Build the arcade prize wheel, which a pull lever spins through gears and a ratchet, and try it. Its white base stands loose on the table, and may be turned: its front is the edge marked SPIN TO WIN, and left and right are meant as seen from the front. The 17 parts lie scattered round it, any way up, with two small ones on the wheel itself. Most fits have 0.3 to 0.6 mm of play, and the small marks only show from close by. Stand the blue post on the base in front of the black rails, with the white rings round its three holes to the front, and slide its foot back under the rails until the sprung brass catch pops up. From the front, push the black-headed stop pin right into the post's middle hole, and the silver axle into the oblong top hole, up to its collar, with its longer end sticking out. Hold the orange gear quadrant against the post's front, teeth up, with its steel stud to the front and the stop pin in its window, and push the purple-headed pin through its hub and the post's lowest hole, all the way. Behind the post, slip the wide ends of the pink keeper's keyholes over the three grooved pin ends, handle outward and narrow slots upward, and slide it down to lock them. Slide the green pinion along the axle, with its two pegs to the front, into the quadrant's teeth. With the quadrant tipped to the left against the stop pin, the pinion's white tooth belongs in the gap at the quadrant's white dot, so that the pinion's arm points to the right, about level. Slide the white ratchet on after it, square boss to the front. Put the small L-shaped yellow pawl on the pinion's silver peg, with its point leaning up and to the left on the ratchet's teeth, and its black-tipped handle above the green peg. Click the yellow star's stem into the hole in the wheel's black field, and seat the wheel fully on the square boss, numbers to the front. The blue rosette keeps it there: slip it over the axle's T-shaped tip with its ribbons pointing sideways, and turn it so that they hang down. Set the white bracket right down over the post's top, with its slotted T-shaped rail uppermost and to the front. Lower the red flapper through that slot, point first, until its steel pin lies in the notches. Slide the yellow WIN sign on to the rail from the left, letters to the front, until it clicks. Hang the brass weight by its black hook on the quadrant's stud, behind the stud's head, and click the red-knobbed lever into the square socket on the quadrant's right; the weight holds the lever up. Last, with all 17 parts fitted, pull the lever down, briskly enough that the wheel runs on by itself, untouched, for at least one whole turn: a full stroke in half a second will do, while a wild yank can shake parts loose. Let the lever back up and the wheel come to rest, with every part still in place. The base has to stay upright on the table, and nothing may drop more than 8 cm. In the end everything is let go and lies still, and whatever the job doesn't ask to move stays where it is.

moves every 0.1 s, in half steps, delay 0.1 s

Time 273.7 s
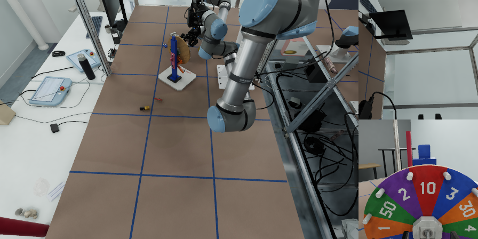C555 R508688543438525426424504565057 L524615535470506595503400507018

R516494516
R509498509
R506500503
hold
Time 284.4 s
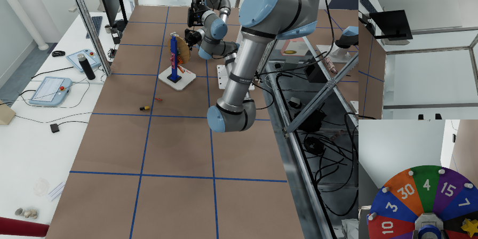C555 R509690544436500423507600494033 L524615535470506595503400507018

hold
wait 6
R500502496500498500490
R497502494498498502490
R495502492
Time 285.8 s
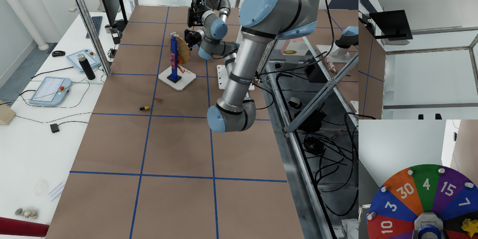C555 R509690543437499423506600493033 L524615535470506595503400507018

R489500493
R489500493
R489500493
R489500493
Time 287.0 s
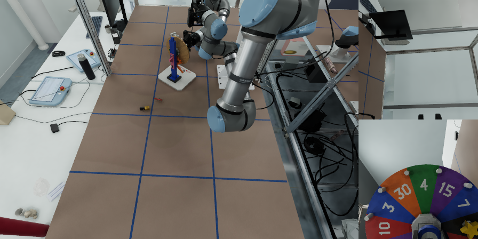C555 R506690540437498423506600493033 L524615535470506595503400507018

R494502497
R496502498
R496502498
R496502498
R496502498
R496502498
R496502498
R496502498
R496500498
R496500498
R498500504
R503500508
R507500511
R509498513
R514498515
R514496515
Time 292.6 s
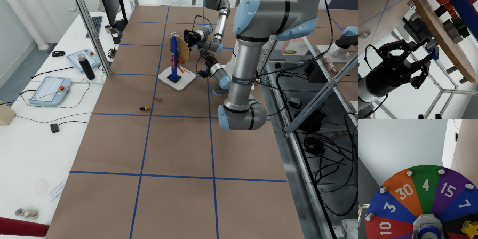C555 R508691543436498423505600493033 L538677527455480587438437453018

R491498493
R491500493
R489500493
R489500491
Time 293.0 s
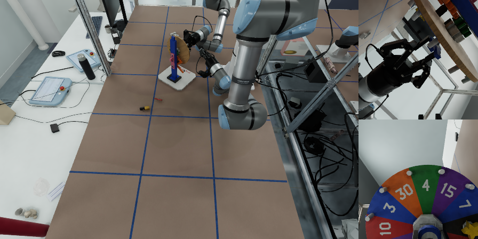C555 R507690542437498423505600493033 L538677527455480587438437453018

R489500491
R489500491
R491500491
R491500493
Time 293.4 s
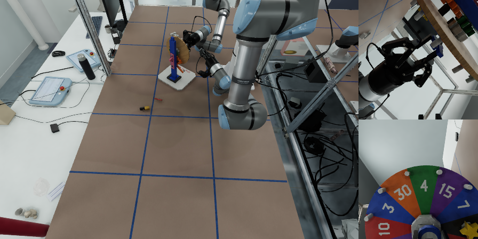C555 R506690541437498423505600493033 L538677527455480587438437453018

R493500495
R496500496
R496500498
hold
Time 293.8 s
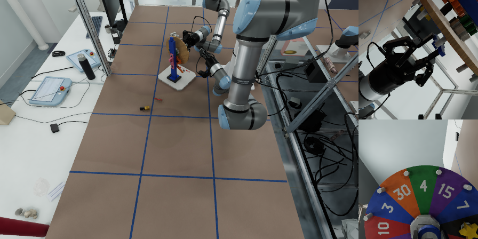C555 R506690541437498423505600493033 L538677527455480587438437453018

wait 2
R502500504
R505500510
R509500513
R514500517
R516498518
R516498518
R512496515
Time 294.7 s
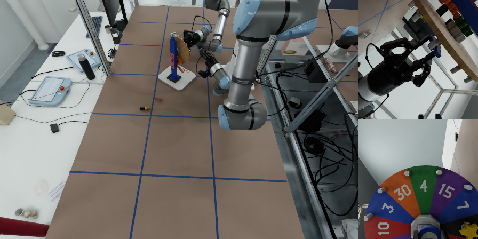C555 R507691542436498423505600494033 L538677527455480587438437453018

R509498509
R505498506
R502498504
hold
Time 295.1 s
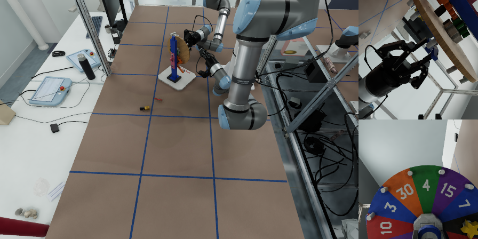C555 R508690544436498423505600494033 L538677527455480587438437453018

hold
L498500502487500511500
L498500504474500523500
L497498508445504546500
L495498511420508565500
L495496513396516583500
L493498513381524595500
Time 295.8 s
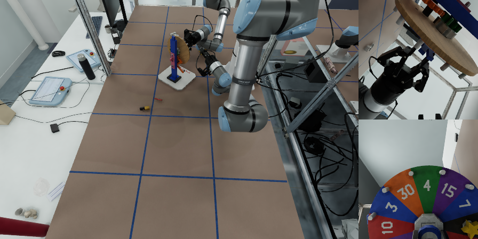C555 R508690544436498423505600493033 L537677528458490590449421468018

L493498511372532598500
L491498509368540598500
L491498507369548590500
L492498505370554584500
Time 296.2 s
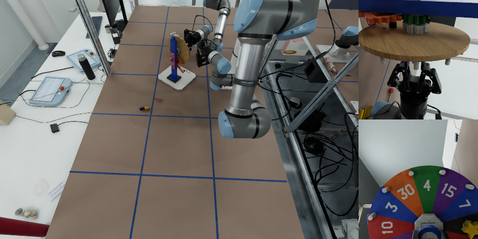C555 R508690544436498423505600493033 L537677531466523591485403519018

L492496503381556569500
L494496501389558558500
L494494499406552544500
L496494498421546532500
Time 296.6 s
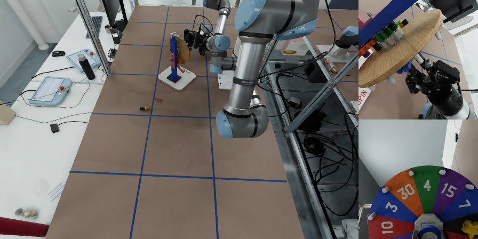C555 R508690544436498423505600493033 L536677532473558577522426564018

L498494496440536522500
L498494498455528515500
L498496498471518509500
L498498500483512506500
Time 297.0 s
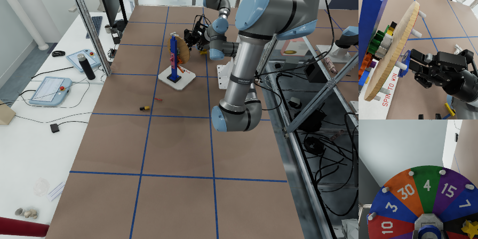C555 R508690544436498423505600493033 L535676532477575562541450576018

L500498500492506503500
hold
hold
hold
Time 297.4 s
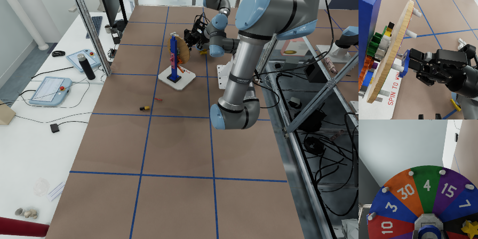C555 R508690544436498423505600493033 L535676532477578559544454577018

hold
R500500502
R500502502502500502490
R498500500
R496500496
R493500495
R491500493
R491500493
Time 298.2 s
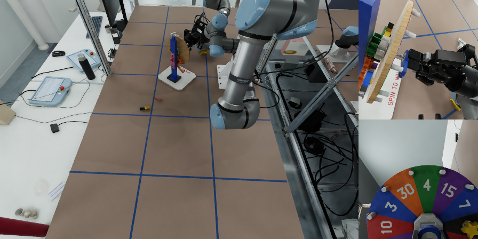C555 R508690543437498423505600494033 L535676532478578559545454577018

R491500493
R491500493
R491500493
R491498493
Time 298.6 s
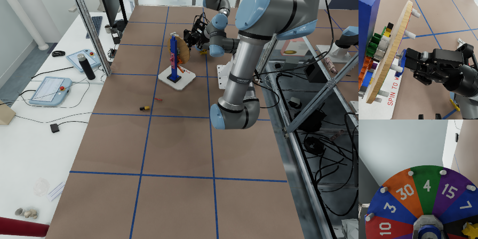C555 R507690543436498423504600494033 L535676532478577559545454577018

R491500491
R491500491
R491498491
R491498491
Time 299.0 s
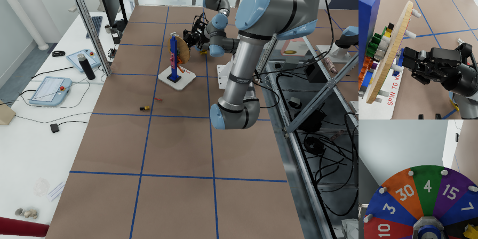C555 R506690542436498423504600494033 L535676532478577559545454577018

R491498491
R491500495
R494500497
R496500498
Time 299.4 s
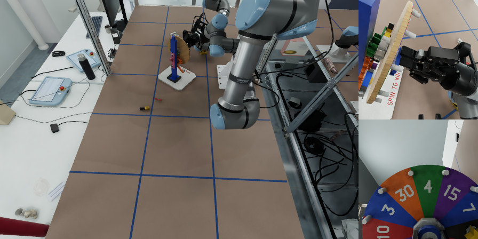C555 R505690541437498423504600494033 L535676532478577559545454577018

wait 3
R500498500509500509490
R500500500516500520490
R502500500532500539490
R502498500544502554490
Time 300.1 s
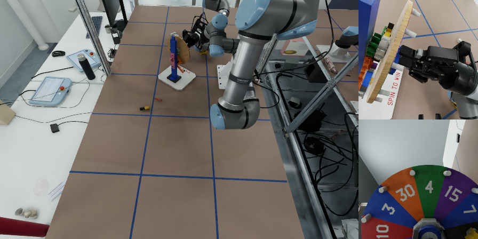C555 R505690540436499423501600497033 L535676532478577559545454577018

R502498500555502567490
R502498500560502574490
R502498500564502578490
R504498500564502578490
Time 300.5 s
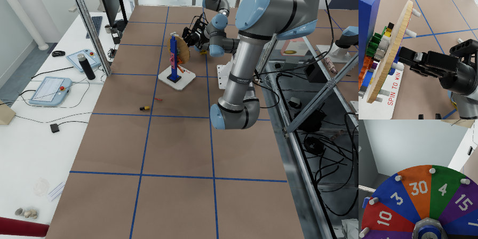C555 R505690540436498423476595518033 L535676532478577559544454577018

R504498498567502579490
R504498498567502579490
R504500498567502579490
R504500500567502579490
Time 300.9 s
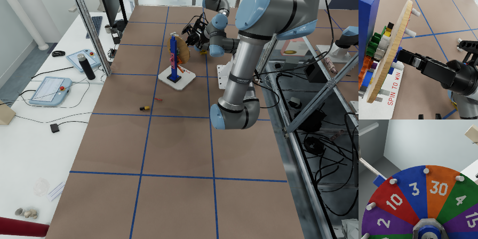C555 R505690540436499423448574542033 L535676532478577559544454577018

R504500500566502577490
R504500500564502578490
R504500500560502570490
R504500500553502563490
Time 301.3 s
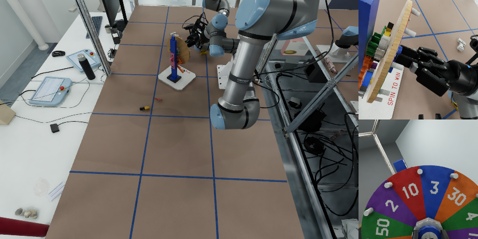C555 R505690540436499423429540558033 L535676532478577559544454577018

R504500500541502550490
R504500500532500539490
R504500500521500526490
R504500500514500515490
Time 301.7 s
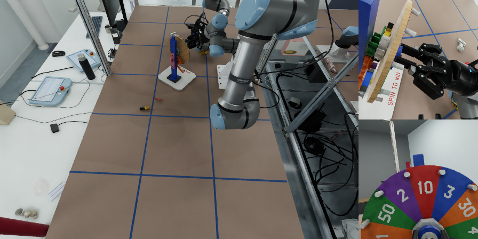C555 R505690540436499423424511564033 L535676532478577559544454577018

R504500500507500507490
hold
hold
hold
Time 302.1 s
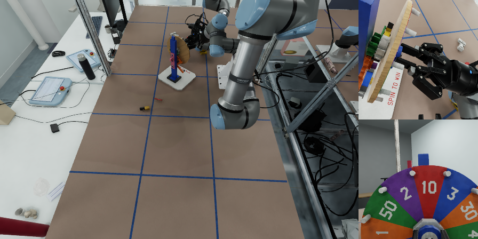C555 R505689540436499423423505564033 L535676532478577559545454577018

hold
hold
hold
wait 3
R500500500500500500514
